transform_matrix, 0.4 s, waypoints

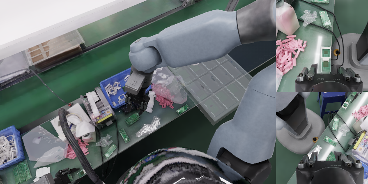R 311 -96 228, -18 25 -95, 82 58 -1, 43. L 249 248 12, 4 -51 -86, -99 -11 2, 43. Camera 98 17 918, 38 -23 -90, -52 -86 0
right matrix: -0.548 0.816 -0.182 0.311 0.778 0.577 0.247 -0.096 0.307 -0.006 -0.952 0.228; gripper: 0.043
left matrix: 0.101 -0.994 0.037 0.249 -0.856 -0.105 -0.506 0.248 0.507 0.020 -0.862 0.012; gripper: 0.043

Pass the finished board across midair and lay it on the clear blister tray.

right matrix: -0.547 0.817 -0.182 0.312 0.779 0.576 0.248 -0.096 0.308 -0.006 -0.951 0.228; gripper: 0.042
left matrix: 0.103 -0.994 0.032 0.249 -0.860 -0.106 -0.499 0.248 0.500 0.024 -0.866 0.011; gripper: 0.000
